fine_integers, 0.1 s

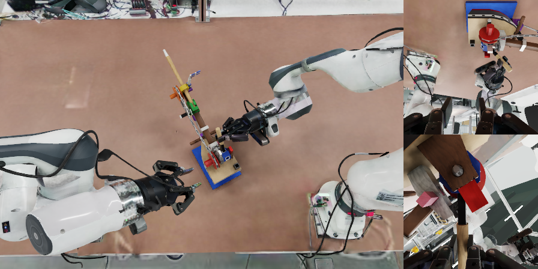R 201 -46 222, -44 90 0, -78 -39 50, 15. L 23 46 413, 35 -67 -65, 88 47 -1, 37. Camera -85 18 1042, 34 0 -94, -1 -100 -1
20085,-4647,22164,-13486,14358,18878,1467,2297,4566,41333,12100,20161,-5687,3677

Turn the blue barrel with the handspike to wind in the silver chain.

18497,-5558,22686,-14334,12551,17634,0,2285,4565,41332,12100,20163,-5687,3644
